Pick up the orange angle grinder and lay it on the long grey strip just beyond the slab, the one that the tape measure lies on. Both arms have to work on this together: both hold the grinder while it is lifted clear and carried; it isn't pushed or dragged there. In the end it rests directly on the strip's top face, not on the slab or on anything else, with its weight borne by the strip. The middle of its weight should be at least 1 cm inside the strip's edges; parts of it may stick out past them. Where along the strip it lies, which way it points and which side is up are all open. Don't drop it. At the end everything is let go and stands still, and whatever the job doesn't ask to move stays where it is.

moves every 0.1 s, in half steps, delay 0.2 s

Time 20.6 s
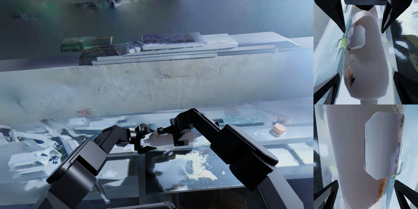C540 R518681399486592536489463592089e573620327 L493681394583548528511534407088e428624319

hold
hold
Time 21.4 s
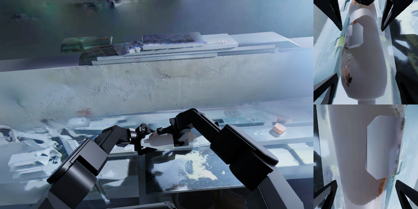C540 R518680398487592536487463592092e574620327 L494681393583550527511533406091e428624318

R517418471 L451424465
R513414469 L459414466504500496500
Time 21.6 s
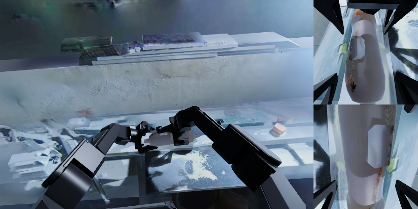C540 R519674396488593535488464592092e576620326 L493676392583549527511532406091e423626316

R506448480 L482438480507502495500
R502484496 L493472493506502497500
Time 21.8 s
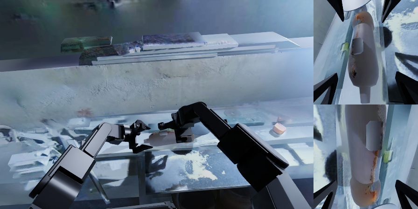C540 R520666393488593535488464592092e580620325 L488669388583550527512531406091e415629312

L490506495
R504504500 L490508497
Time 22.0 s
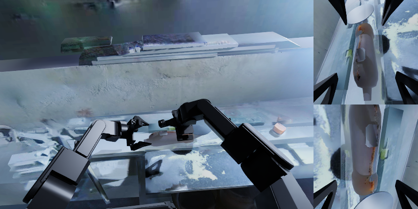C540 R520661391486592536488462592092e582619324 L488662387584546527511533406091e413630310

R504504498 L490508497
R504504498 L490508497
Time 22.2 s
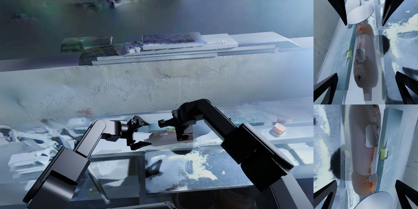C540 R520661391486592536487462592092e582619324 L488662387584547527511534406091e412630310

R504504500 L490508497
R504504500 L490508497
R504504498 L490508497
R504504498 L490508497
R504504498 L488508497
R504504500 L490508497
R504504498 L490508497
R504504498 L490508497
R502504498 L490508497
R504504500 L490508497
R504504498 L490506499
R504504498 L494502499
R502504498
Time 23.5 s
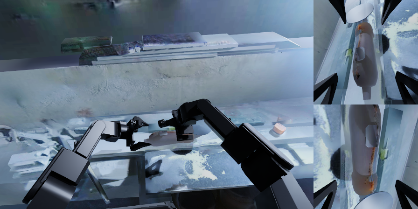C540 R520661391486592536487462592092e582619324 L487663387584547527511533406091e412630309

R504504498
R504504498
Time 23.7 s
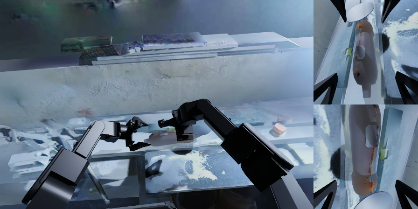C540 R520661391486592536487462592092e582619324 L486663387584547527512533406091e412630309

R504504500
R504504500
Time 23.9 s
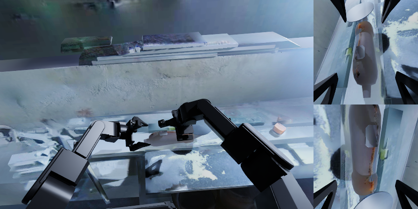C540 R520661391486592536487462592092e582619324 L486663387584547527512533406091e412630309

R504504498
R504504498
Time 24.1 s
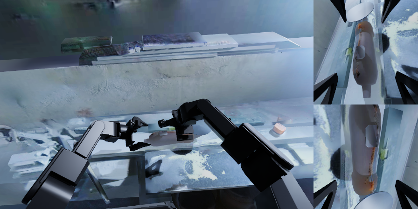C540 R520661391486592536487462592092e582619324 L486663387584547527512533406091e412630309

R502504498
R504504500
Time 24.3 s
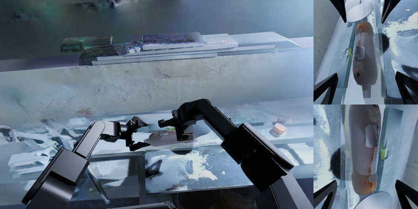C540 R520661391486592536487462592092e582619324 L486663387584547527512533406091e412630309

R504506498
R504504498
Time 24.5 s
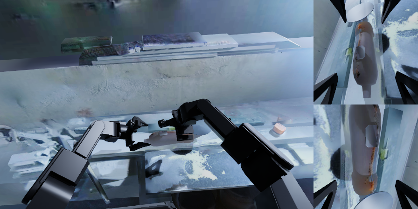C540 R520661391486592536487462592092e582619324 L486663387584547527512533406091e412630309

R504504498
R504504500
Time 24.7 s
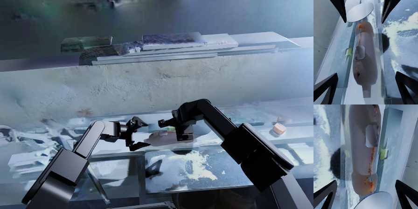C540 R520661391486592536487462592092e582619324 L486663386584547527512533406091e412630309

R504504500
R504504498
R502504498
R502504498
done
